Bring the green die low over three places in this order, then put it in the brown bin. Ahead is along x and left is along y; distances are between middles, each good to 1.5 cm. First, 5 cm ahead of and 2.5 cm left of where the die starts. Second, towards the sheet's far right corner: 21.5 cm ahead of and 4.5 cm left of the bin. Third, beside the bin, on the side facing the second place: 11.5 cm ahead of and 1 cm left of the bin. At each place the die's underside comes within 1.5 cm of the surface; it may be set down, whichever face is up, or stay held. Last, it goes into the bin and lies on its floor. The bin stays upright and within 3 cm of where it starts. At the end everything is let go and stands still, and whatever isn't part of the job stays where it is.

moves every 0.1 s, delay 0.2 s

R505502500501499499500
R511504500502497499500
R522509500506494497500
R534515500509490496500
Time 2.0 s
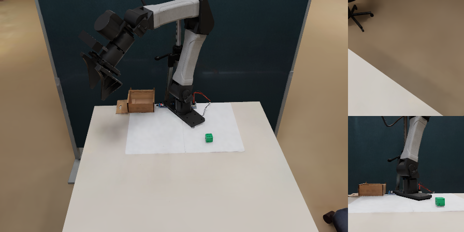C538 R444639456438565456440498580074

R544523503513488493500
R548530507517487491500
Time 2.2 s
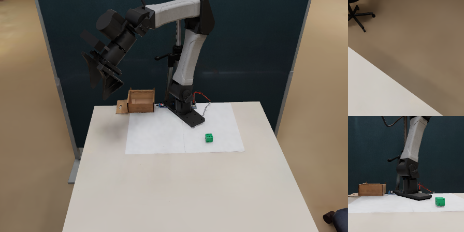C538 R446638455439565454437497578074

R544533510517489491500
R545534512518489491500
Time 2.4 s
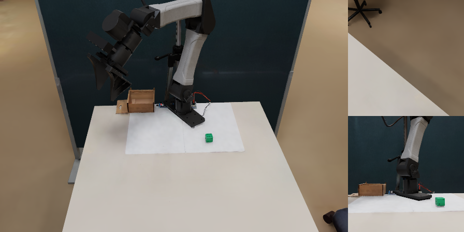C538 R452639454443567452432495573074

R546534514518489491500
R546532514518489491500
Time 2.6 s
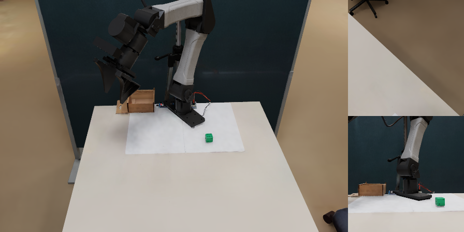C538 R459642453449571452427493568074

R546531514518488492500
R546532515519488492500
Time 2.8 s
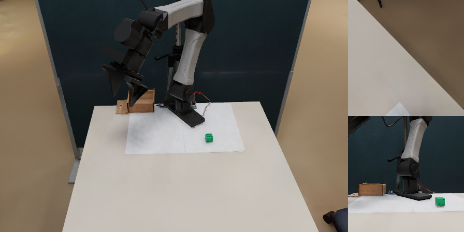C538 R465645453454576454422491562074

R545531516518489492500
R545530517518490492500
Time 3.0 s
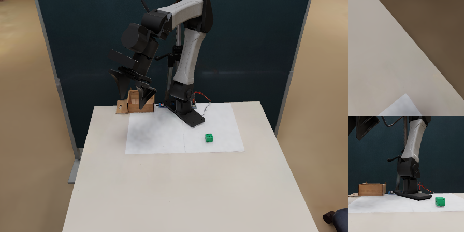C538 R472648453460580455417489555074

R544530518518491493500
R543529518517491493500
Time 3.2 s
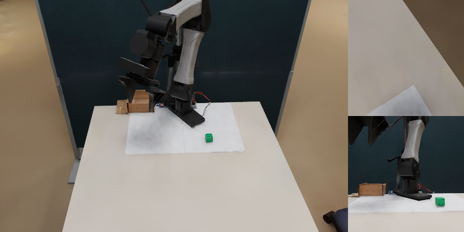C538 R479651453466584458413488548074

R542529519518491493500
R542529519518492493500
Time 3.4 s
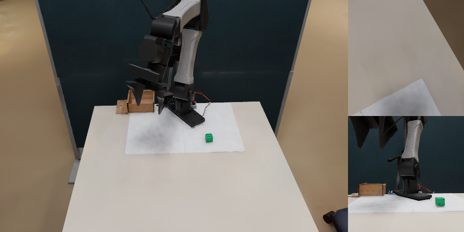C538 R486654454471587461409488540074

R540528518518492494500
R541530519519492494500
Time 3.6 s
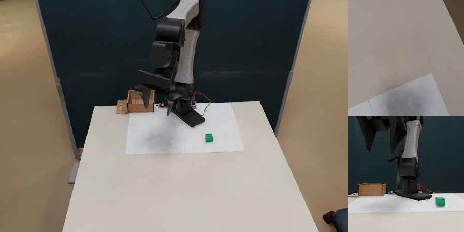C538 R493656455476590464406488533074

R540531520519492494500
R538529520518492495500
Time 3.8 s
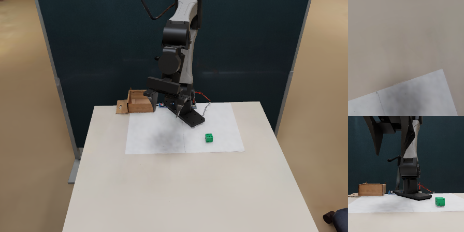C538 R499659455481593468404489526074

R539529520518492494500
R540528520518491494500
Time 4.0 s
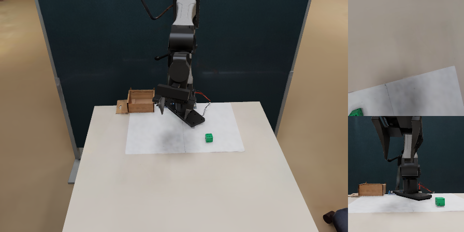C538 R506663457485595473402489519074

R540527519518491494500
R540528521517491494500
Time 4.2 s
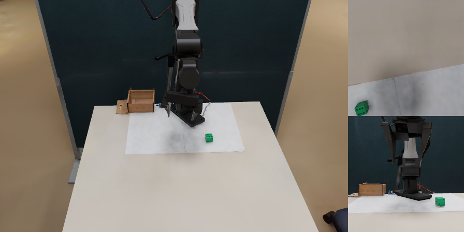C538 R512666458488597478401490512074

R537526521516493495500
R534524520515494495500
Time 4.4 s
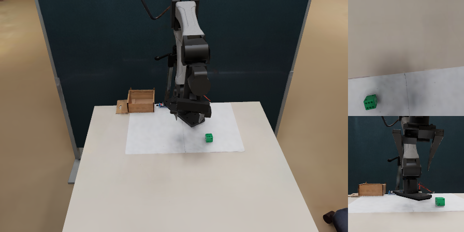C538 R518669459491598484400492504074

R524518515511497496500
R519517514509498497500
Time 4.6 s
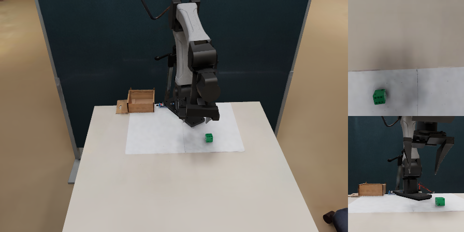C538 R524672461494599490400494498074

R516515513508499498500
R516515513508499499500
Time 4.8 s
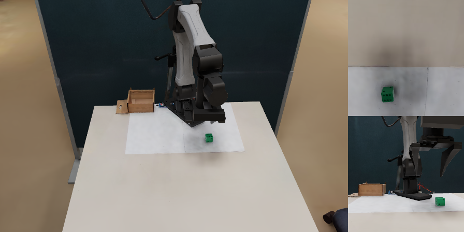C538 R528674462496600494400496495074

R514515512508499499500
R512514512507500499500
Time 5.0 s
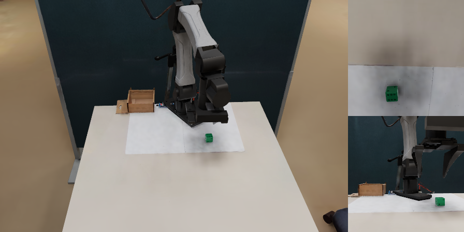C538 R530675463497600495400497493074

R508512511506500499500
R507511512506500500500
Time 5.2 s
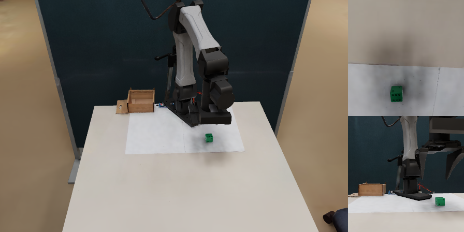C538 R532676463498600496400498492074

R507511511506501500500
R508512512506501500500
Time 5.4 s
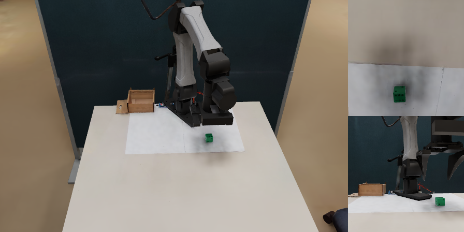C538 R533677463499600497400499491074

R507513512506501501500
R504511512505501501500
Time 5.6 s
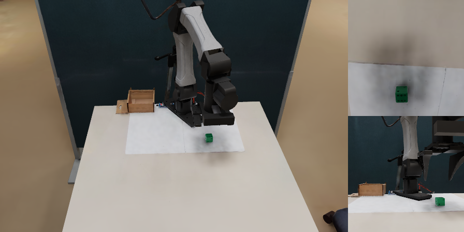C538 R535677464499600497400499491074

R502509510505501501500
R500508509505501501500
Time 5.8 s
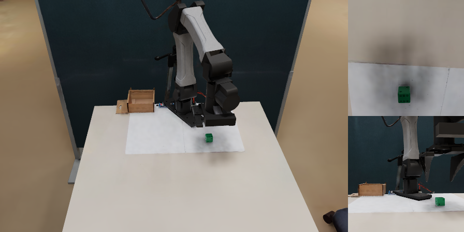C538 R536678464499600498400499491074

R500508509505501501500
R500508509505501501500
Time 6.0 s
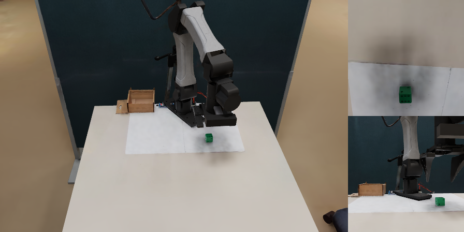C538 R536678464499600498400499491074

R500508509505501501500
R499506509505501501500
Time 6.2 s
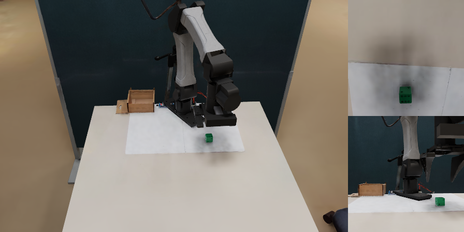C538 R536678464499600498400499491074

R500504506503500500500
R500501504
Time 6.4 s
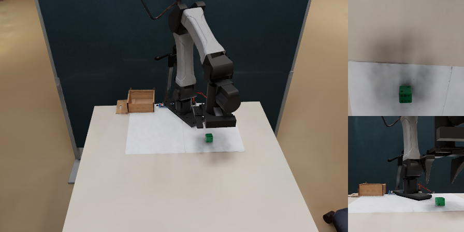C538 R536679465499600500400499492074

R500500502
hold
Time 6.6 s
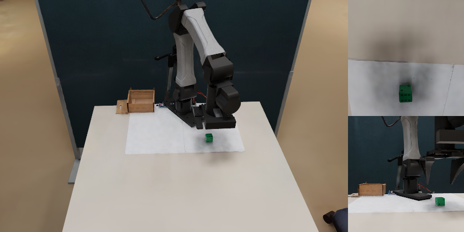C538 R536680466499600501400499492074

hold
hold
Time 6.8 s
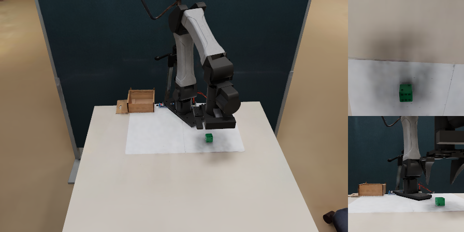C538 R536680466499600502400499492074

R499504500500499501491
R499508500500499501491
R499519500500498501488
R499525498499497500494
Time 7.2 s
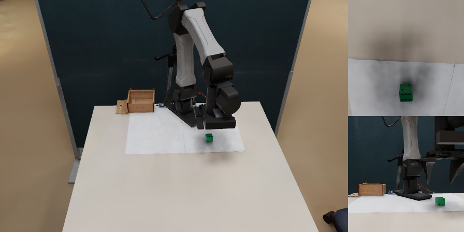C538 R536680467499600502400499492065

R500522496498497500495
R502518492497497499496
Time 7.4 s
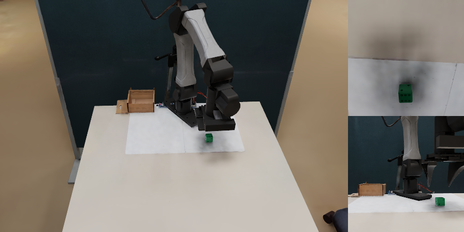C538 R536683468498600504400499491056

R503516490496498499492
R502516491496498499500
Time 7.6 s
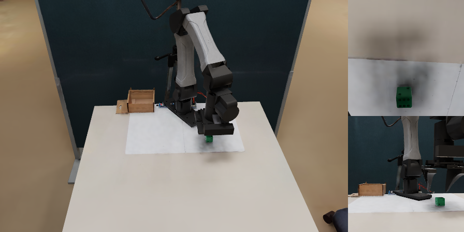C538 R535687469498600505400498491053

R501514494497498499500
R501512494497498499500
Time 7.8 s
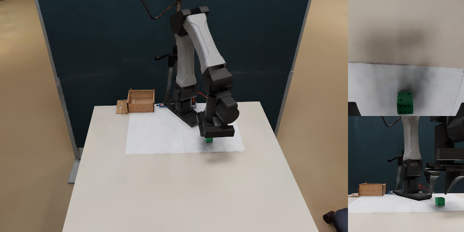C538 R536689468498600504400498491047

R501508493497498499500
R501508493498498499500
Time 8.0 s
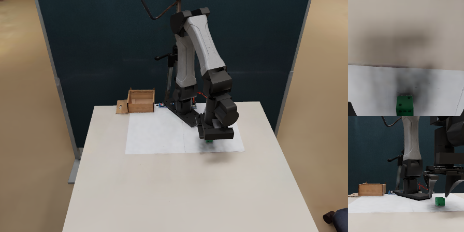C538 R536691468498600504400499491049

R501509494498498500500
R500510495
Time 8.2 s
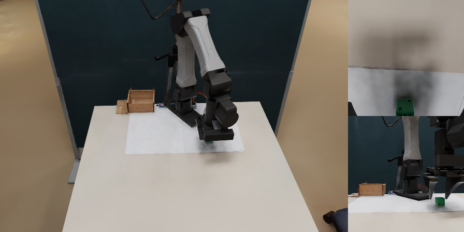C538 R536692468498600504400499490049

R500508496
R500505496498498500486
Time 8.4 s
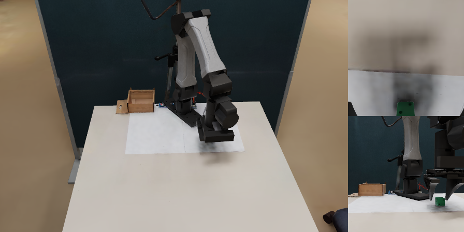C538 R536694468498600504400499490049

R500502495498498499486
R500502496
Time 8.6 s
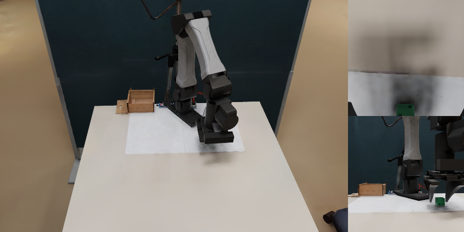C538 R536695468498600504401499490044

R500501496
R500501497
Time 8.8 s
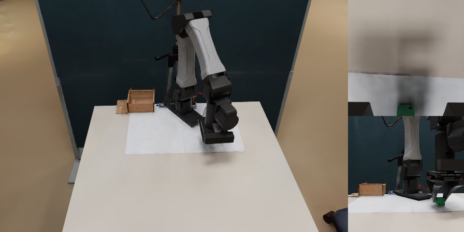C538 R536695468498600503401499490033

R499501497
R499501498
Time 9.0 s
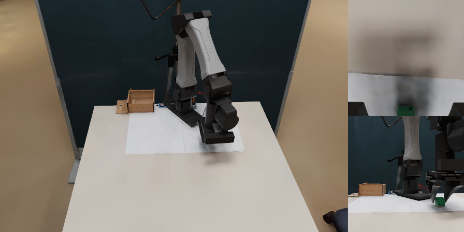C538 R536695467499600503401499489036

R499501499499500500464
R500500500500500500464
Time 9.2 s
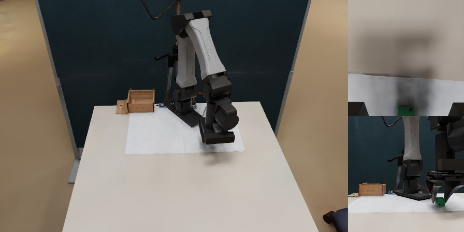C538 R536695467499600502401499488036

R500500500500500501478
R499500500500500501480
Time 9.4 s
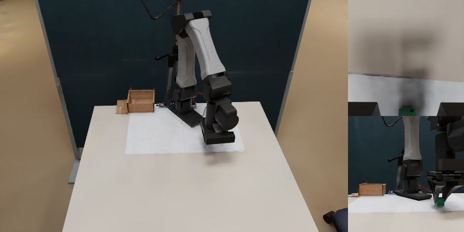C538 R536695467499600502401500488021

R499500500500500501480
R499500500500501501480
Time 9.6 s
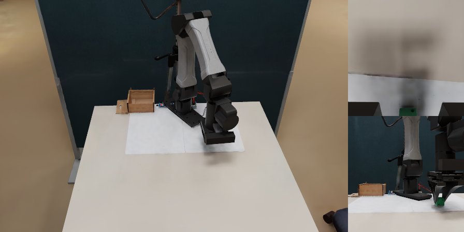C538 R536695467499600502401500488021

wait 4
R500495498500502501490
R501489496500504500490
R507483485500507500490
R514477473499509500490
R520487464498511499490
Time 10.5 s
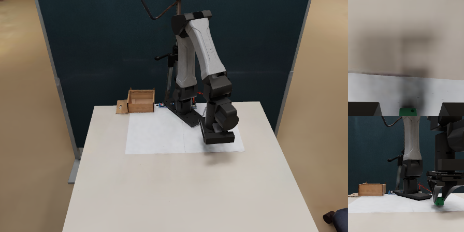C538 R536694467499600503401499489021

R520500464499512499490
R514510477500511500490
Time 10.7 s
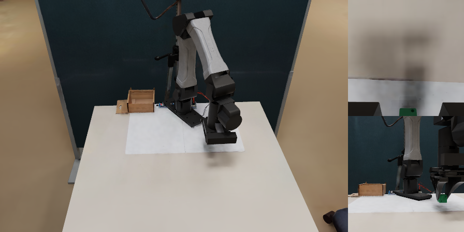C538 R539692462499600503400499493021

R510514484500509499490
R506506489498507499490
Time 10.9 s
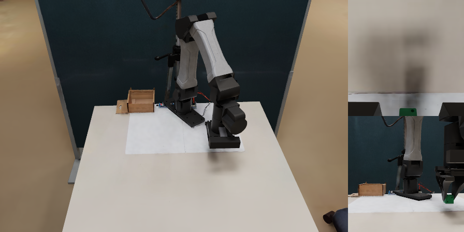C538 R541692457498600503400498498021

R505501490497504498490
R502495491496505498490
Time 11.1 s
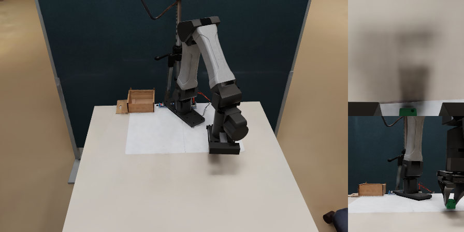C538 R542695456497600505400497502020

R499491491496507498490
R490483494496512498490
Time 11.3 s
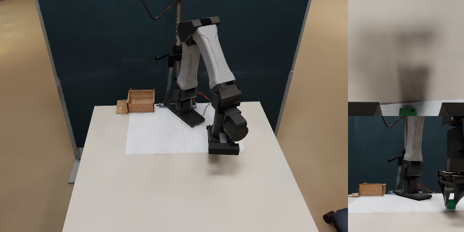C538 R542695456497600505400497503020

R481476497496517498490
R471472501496519498490
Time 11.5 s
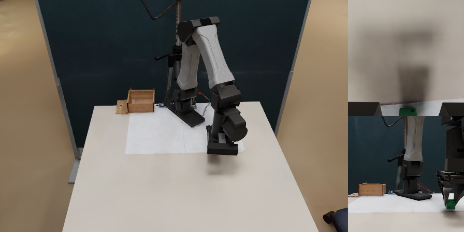C538 R541695456497600505400497506020

R464473508498520499490
R466479512500517500490
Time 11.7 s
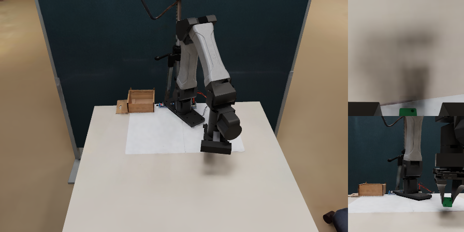C538 R538692454499600503401498515020

R465484515501516500490
R464487514500515499490
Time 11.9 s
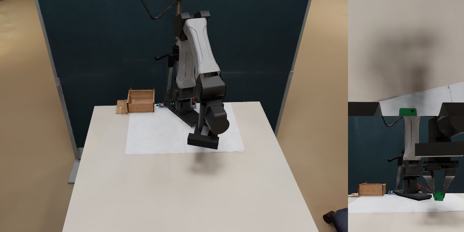C538 R532688455499600502404499526020

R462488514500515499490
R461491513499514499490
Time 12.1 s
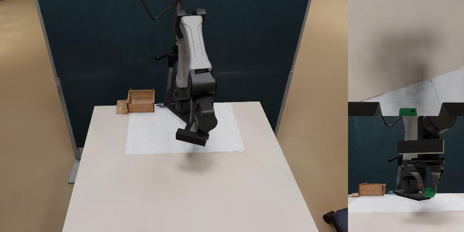C538 R526686457499600503407498535020

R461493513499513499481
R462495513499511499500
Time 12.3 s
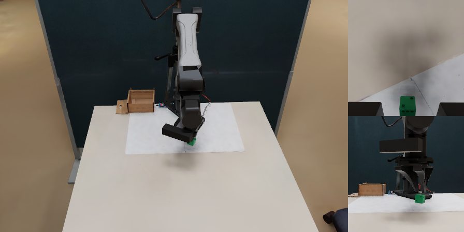C538 R519685459499600503411498546009

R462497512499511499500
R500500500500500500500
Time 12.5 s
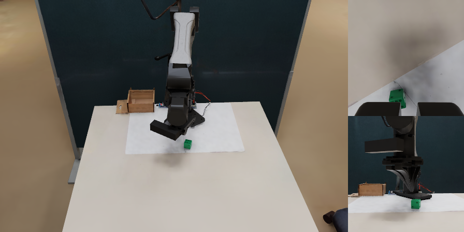C538 R512685461500600504416498554000

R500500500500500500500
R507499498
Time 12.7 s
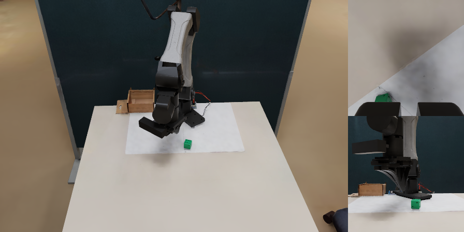C538 R506685462500600504420497561000

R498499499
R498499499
